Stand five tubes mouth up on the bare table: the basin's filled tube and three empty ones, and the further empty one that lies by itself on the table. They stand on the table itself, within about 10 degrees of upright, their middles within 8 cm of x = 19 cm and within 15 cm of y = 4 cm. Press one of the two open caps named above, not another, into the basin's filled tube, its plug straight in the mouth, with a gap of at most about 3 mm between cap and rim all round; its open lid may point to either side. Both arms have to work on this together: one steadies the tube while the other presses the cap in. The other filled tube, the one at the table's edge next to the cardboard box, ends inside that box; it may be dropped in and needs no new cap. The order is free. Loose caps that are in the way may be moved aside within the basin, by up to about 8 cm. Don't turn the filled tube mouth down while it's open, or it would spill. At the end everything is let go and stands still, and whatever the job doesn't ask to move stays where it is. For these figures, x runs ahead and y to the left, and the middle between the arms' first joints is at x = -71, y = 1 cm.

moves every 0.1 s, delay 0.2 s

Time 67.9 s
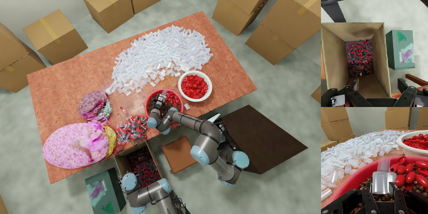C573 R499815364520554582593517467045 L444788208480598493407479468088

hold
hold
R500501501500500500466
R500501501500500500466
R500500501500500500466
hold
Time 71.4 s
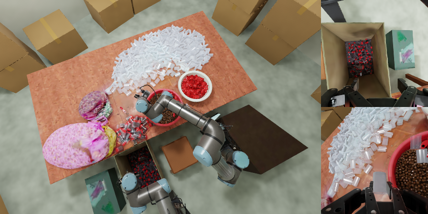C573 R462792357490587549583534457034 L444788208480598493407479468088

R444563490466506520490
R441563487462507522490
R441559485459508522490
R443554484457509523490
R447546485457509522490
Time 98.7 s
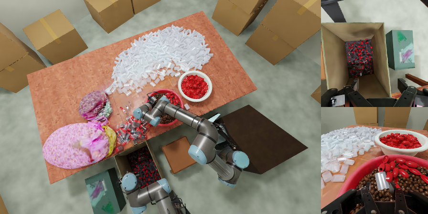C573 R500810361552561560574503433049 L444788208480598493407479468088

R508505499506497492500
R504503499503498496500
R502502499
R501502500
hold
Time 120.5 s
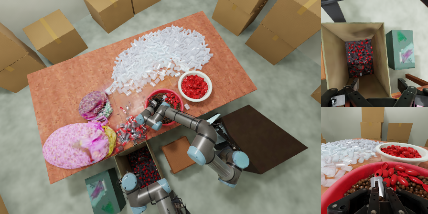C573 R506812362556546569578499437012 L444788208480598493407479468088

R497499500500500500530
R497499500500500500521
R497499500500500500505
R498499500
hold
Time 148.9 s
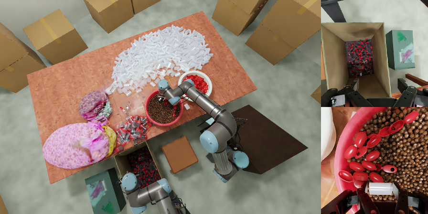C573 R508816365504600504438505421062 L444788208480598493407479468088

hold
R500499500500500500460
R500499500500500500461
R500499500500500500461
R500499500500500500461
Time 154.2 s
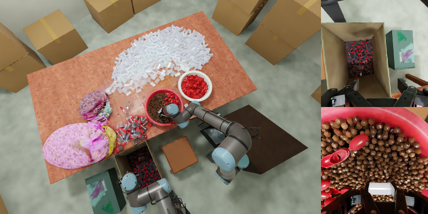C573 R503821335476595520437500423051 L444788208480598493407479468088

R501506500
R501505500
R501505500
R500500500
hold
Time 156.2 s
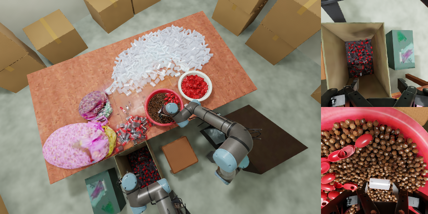C573 R503817335479596518442503419063 L444788208480598493407479468088

R498498498498474480490
R497500498498473479500
R497500498498473479500
R497501498498472479500
R497501498499472479500
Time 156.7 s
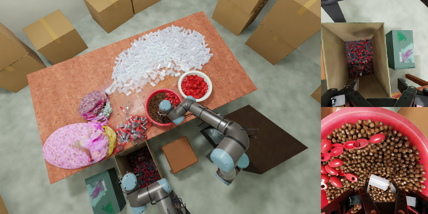C573 R502814335494599514465511407055 L444788208480598493407479468088

R497501498499472479500
R497501498499472479500
R497501499499473479500
R497501499498473478500
R497501499498473478495
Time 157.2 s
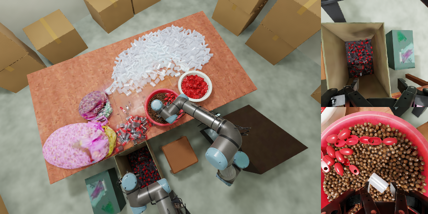C573 R501814334513598514499514401053 L444788208480598493407479468088

R496501499498472478495
R496500499498472478495
R496500499499473479490
R497501499499479484500
R497501499499480484500
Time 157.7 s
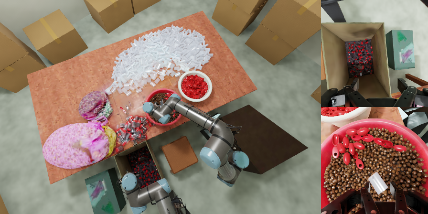C573 R500814334529594518527510404049 L444788208480598493407479468088

R497501499499480484500
R498501499499483487504
R498501499499481485505
R497501500499480485505
R498501500499483487505
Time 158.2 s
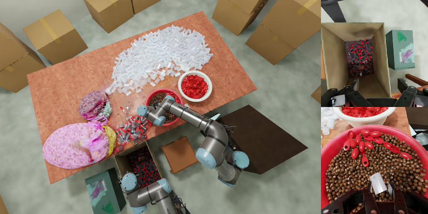C573 R499813334539589524548503412043 L444788208480598493407479468088

R497501500499481485500
R497501500499480484500
R497501499499483486500
R497501499499481485500
R497501499499480484500
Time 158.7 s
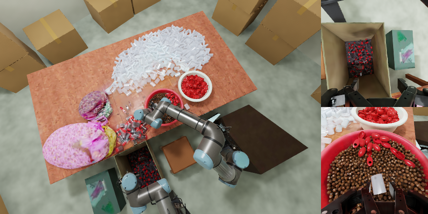C573 R499813334547582533565492425048 L444788208480598493407479468088

R497501499499483487500
R498502500499488490500
R498502500499492494500
R499502500499496497500
R499502499
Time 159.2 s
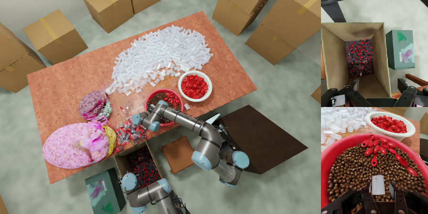C573 R498813334551576540575483436048 L444788208480598493407479468088

R499502499
R499502499
hold
hold
hold
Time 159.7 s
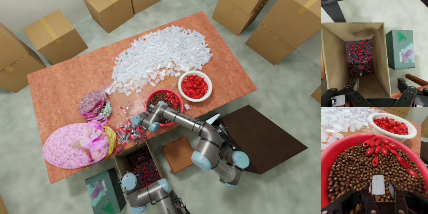C573 R498813334551576540576481438048 L444788208480598493407479468088

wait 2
R501503501498501499500
R502506502496501498500
R502509503494501497500
R502509503494501497500
R502509503494500497500
R502508502494500497500
R502508502494500498500
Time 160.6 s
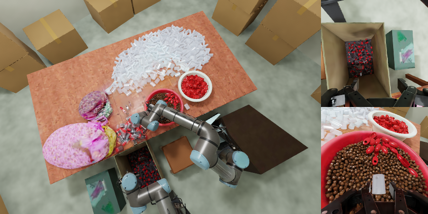C573 R498815335553576537575478438048 L444788208480598493407479468088

R502508502495500498500
R502507502495500498500
R502507502497500499500
R502506502
R502505501
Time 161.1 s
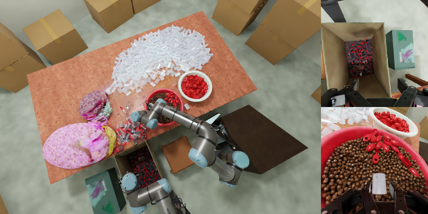C573 R498818335555577532575472440048 L444788208480598493407479468088

R502505501
R502505500
R502505500
R502504500
R502504501
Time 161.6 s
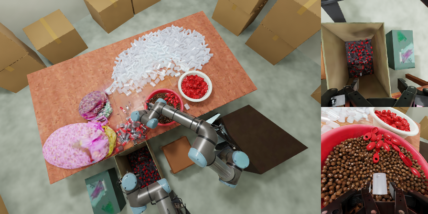C573 R499819335555577532575472440048 L444788208480598493407479468088

R502504501
R502504501
R502505500
R502505500
R502505500
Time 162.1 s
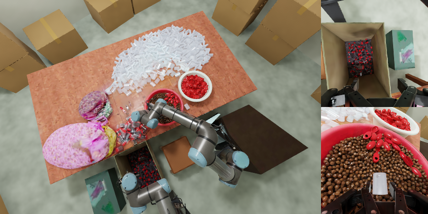C573 R499820335555577532575472440048 L444788208480598493407479468088

R502505500
R502504500
R502503501
R501502501
hold
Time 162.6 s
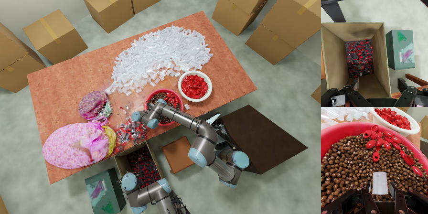C573 R499821335555577532575472440048 L444788208480598493407479468088

R501501501500500499464
R501501501500500499464
R501500500500500499464
hold
R500499500500500500473
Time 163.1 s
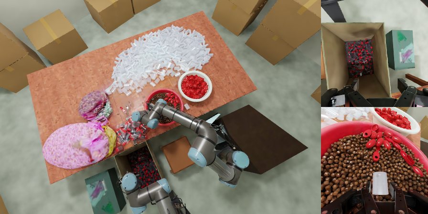C573 R499822335555577532574471440043 L444788208480598493407479468088

R500499500500500500477
R499499500500500500477
R499500500500500500477
R497488502499501501490
R495476504499501502490
R490467506495504508490
R486461508492507513490
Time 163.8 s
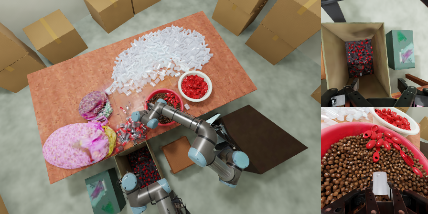C573 R499821335556577532574471440035 L444788208480598493407479468088

R482458509489510519490
R479458509487512523490
R478458509485514525490
R477458509485514526490
R476458510484515527490
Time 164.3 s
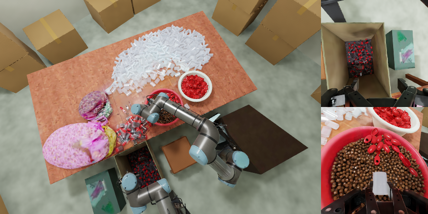C573 R495811338547586521573476436035 L444788208480598493407479468088

R476457510484515527490
R475457510484515527490
R475457510484515527490
R475457510484514527490
R475457510484514527490
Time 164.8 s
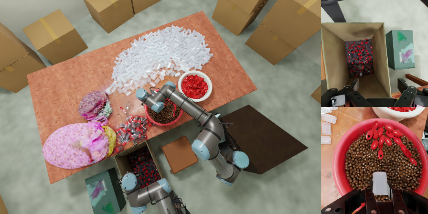C573 R487798341520598498567485428035 L444788208480598493407479468088

R475456510484515527490
R475456510484515527490
R481465508489511521490
R487475506492508515490
R493484504496504509490
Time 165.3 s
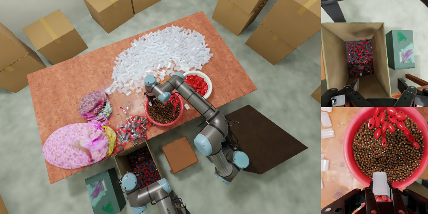C573 R481787343494598482560489421035 L444788208480598493407479468088

R497491502498502504490
R499495501
R499497500
R500497500
R500498500
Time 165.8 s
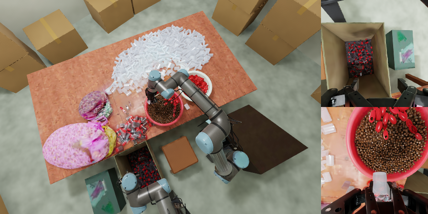C573 R478783345484596477557491418035 L444788208480598493407479468088

hold
hold
R491507504499501502490
R469524515497503508490
R439549530493506517490
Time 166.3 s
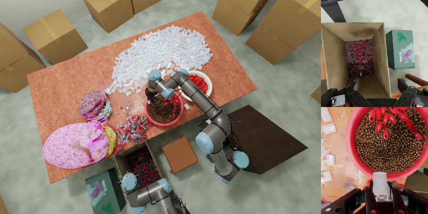C573 R478782345483596478557491418035 L444788208480598493407479468088

R410577545489508526490
R422568539490507523490
R412581544487507528490
R412589544486507531490
R431573534488505526490
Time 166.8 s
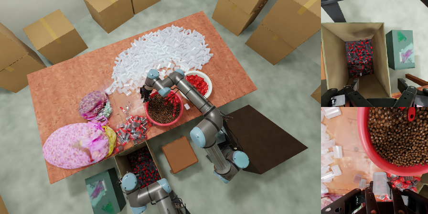C573 R461795353466590473553495415035 L444788208480598493407479468088

R436577532488505527490
R448571526488504526490
R460560520490503522490
R473545513493502516490
R485529507495501509490
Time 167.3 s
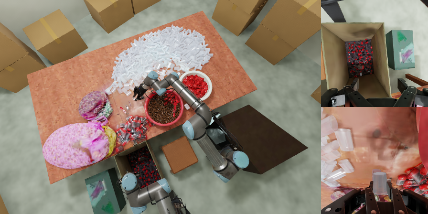C573 R439817364440572466549499413035 L444788208480598493407479468088

R492518503498500505490
R497511501
R499507501
R500506500
R500504500
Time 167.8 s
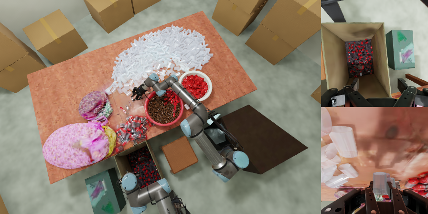C573 R434825367432564463548500412035 L444788208480598493407479468088

R500503500
hold
hold
hold
hold
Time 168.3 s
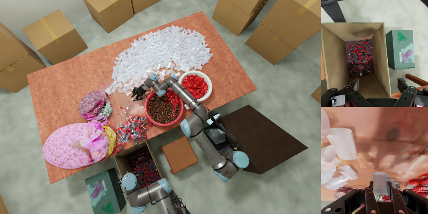C573 R434827367432563463548500412035 L444788208480598493407479468088

hold
R500500500
R500501500
R500502500
R500503500
R500504500
R500505500
R500506500
R500506499
R500506499
R500506499
R500506500
R500506500
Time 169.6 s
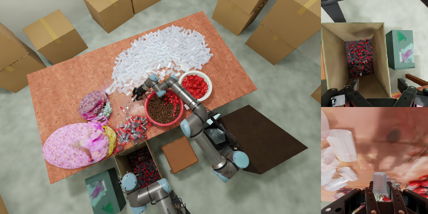C573 R434828367432564463548500412035 L444788208480598493407479468088

R500506500
R500504500
R500503500
hold
hold
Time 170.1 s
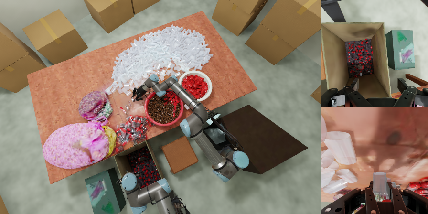C573 R434829367432564463548500412035 L444788208480598493407479468088

R500502499499500500514
R500502499499500500511
R500501499499500500511
R500500500500500500511
R507488503501500500511
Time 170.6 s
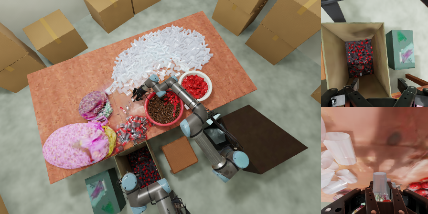C573 R434830367432563463548500412035 L444788208480598493407479468088

R514475506
R526461504509496500500
R536449502516493500500
R544444498523490500500
R549441495527488501500
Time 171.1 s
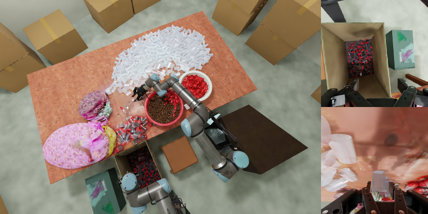C573 R437826368433564463549501413045 L444788208480598493407479468088

R551440493530486501500
R553439491531486501500
R553439491531485501500
R554439490532485501500
R554439491532485501500
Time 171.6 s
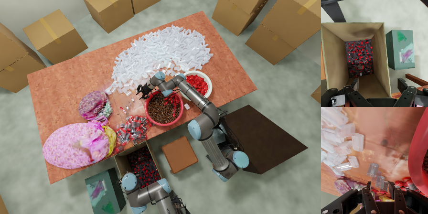C573 R451810366436573473559524423045 L444788208480598493407479468088

R554439491532485501500
R554438491532486501500
R554438491532486501500
R554438491532486501500
R554439491532485501500
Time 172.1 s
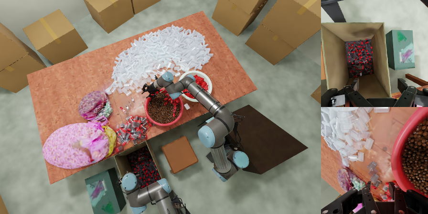C573 R467792363439578488569546444045 L444788208480598493407479468088

R541453493524489501500
R528467495517492500500
R516480497510496500500
R508488498505498500500
R504493499
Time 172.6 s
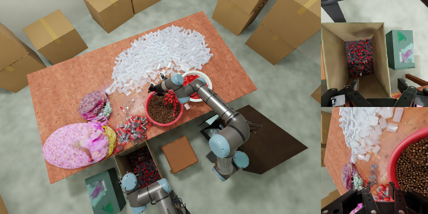C573 R480777361439579502575558468045 L444788208480598493407479468088

R502495500
R501496500
R501498500
hold
hold
